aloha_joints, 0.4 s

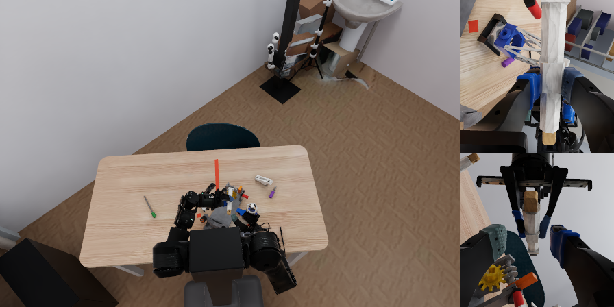R joints -17 24 -6 78 -38 -24 70, 210 -82 176, 67 70 24, 18 -47 86, 43. L joints -19 -7 20 87 -75 25 70, 273 -56 181, 8 -85 -52, 17 -50 85, 20. Camera -162 -38 1334, 50 -3 -86, -8 -100 -1
[-0.334, -0.115, 0.343, 1.513, -1.305, 0.438, 1.220, 0.21, -0.297, 0.417, -0.106, 1.366, -0.655, -0.412, 1.226, 0.45]

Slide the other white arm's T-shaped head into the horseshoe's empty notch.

[-0.330, -0.116, 0.345, 1.510, -1.306, 0.434, 1.222, 0.00, -0.256, 0.390, -0.133, 1.371, -0.681, -0.397, 1.177, 0.46]
